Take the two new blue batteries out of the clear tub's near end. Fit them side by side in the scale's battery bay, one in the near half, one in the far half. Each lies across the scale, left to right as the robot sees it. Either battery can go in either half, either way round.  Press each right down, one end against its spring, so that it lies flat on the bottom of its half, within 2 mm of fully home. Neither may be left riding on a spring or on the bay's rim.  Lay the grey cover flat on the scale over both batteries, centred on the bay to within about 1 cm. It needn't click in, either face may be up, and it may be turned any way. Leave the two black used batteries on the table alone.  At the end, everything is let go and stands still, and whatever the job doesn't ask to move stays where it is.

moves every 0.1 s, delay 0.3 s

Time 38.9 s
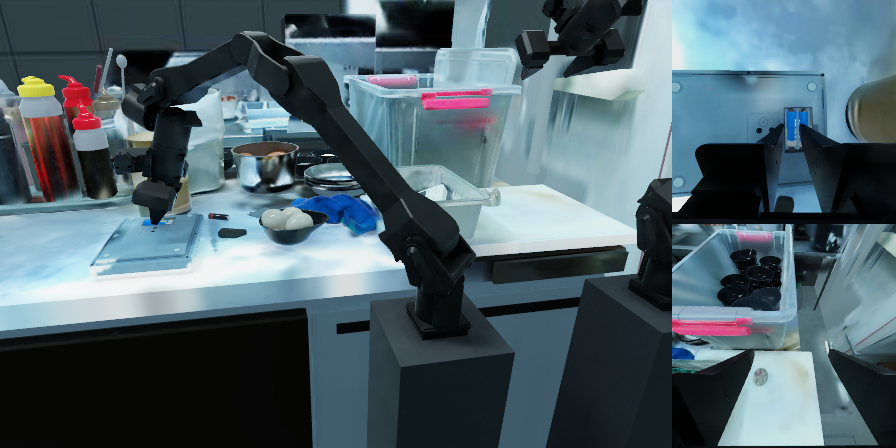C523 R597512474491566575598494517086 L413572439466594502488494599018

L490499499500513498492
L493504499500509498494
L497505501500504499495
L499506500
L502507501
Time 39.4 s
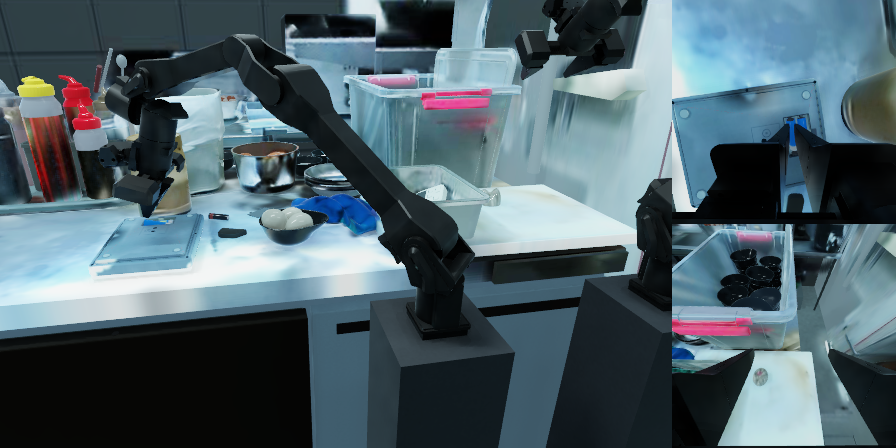C523 R597512474491566575598494517086 L410569439470595506502494600003

L503507501
L503507500500500501504
L503508500
L503510500
L503511499
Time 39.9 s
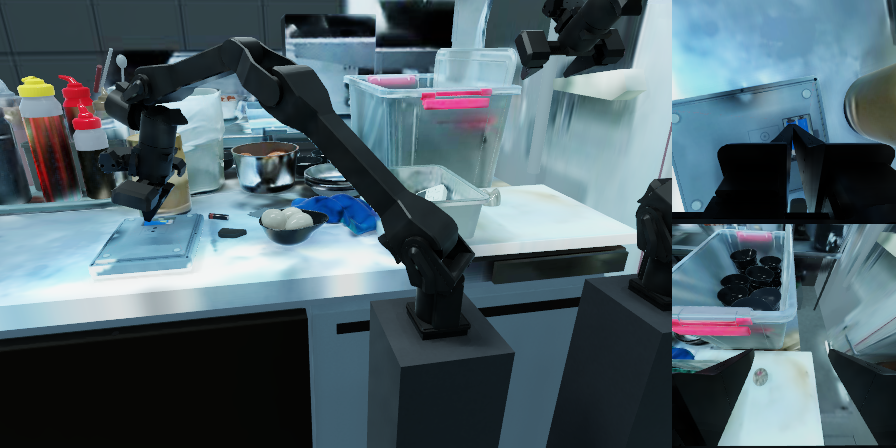C523 R597512474491566575598494517086 L410572439470595507504494600000

L501506500
L501505500
L501505500
L502505500
L501505499
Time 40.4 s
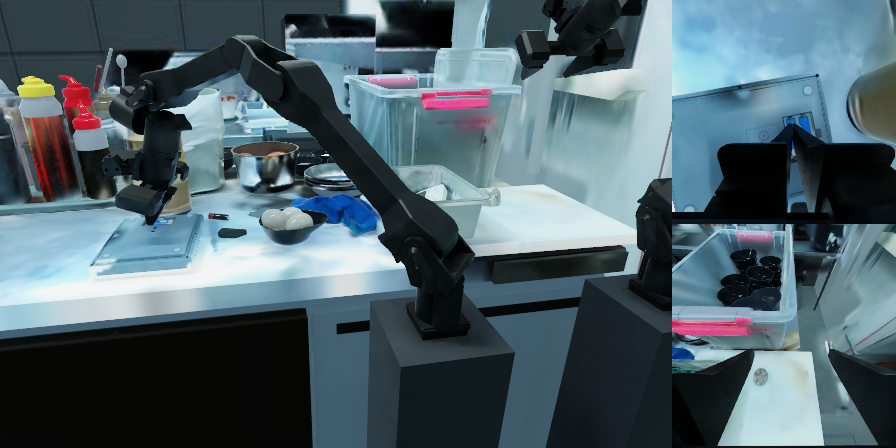C523 R597512474491566575598494517086 L411573439469595507505494600000

L501504499
L501504499
L501505499
L501505499
L501505499
L501505499
L501505499
L502505500
L501505499
L501499499
L501494499
L507487500
L514481502500499500500
L527481503501497501530
L537485504502495501530
L536489504501495501521
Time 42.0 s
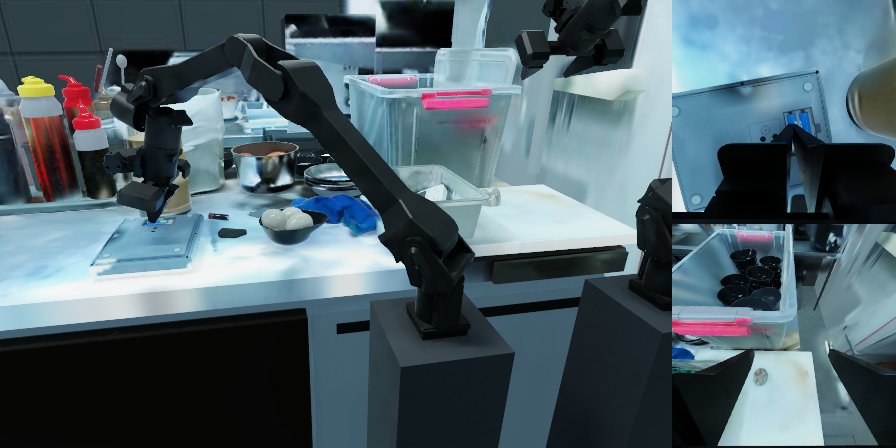C523 R597512474491566575598494517086 L413571439470595506504495600000

L529490503501496501500
L519493501
L511496501
L504497501
hold
